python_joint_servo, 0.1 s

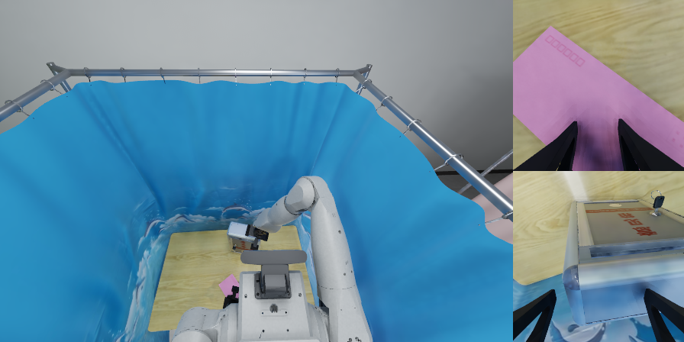R joints 58 -186 -24 107 -27 -7 14, 504 23 291, 24 10 -97, 23 96 16, 89. L joints -40 26 -24 -109 19 23 -18, 223 148 18, 59 -14 -79, -24 -97 -1, 42. Camera -42 67 1440, 69 -4 -72, -2 -100 3
right.servo_j([1.019, -3.240, -0.415, 1.869, -0.468, -0.123, 0.239])
right.gripper.move(0.089)
left.servo_j([-0.698, 0.452, -0.414, -1.901, 0.328, 0.396, -0.318])
left.gripper.move(0.042)

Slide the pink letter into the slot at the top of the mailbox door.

right.servo_j([1.023, -3.242, -0.416, 1.870, -0.469, -0.109, 0.246])
left.servo_j([-0.692, 0.451, -0.418, -1.879, 0.323, 0.370, -0.307])
